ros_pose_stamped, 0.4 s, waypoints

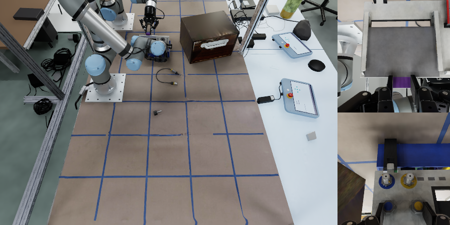R 396 -96 139, 6 81 -58, -100 7 0, 56. L 296 -50 208, -8 -91 -42, 100 -9 0, 28. Camera 436 -1136 1006, 0 49 -87, 100 -1 0
right_pose: {position: {x: 0.3957, y: -0.0959, z: 0.1385}, orientation: {x: -0.606, y: 0.651, z: 0.311, w: 0.335}}
right_gripper: {position: 0.0563}
left_pose: {position: {x: 0.2965, y: -0.0499, z: 0.2085}, orientation: {x: 0.621, y: 0.569, z: -0.397, w: 0.365}}
left_gripper: {position: 0.0277}

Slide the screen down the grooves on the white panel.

right_pose: {position: {x: 0.3959, y: -0.0961, z: 0.1385}, orientation: {x: -0.605, y: 0.651, z: 0.311, w: 0.335}}
right_gripper: {position: 0.0161}
left_pose: {position: {x: 0.2967, y: -0.0499, z: 0.1993}, orientation: {x: 0.620, y: 0.569, z: -0.398, w: 0.365}}
left_gripper: {position: 0.0000}
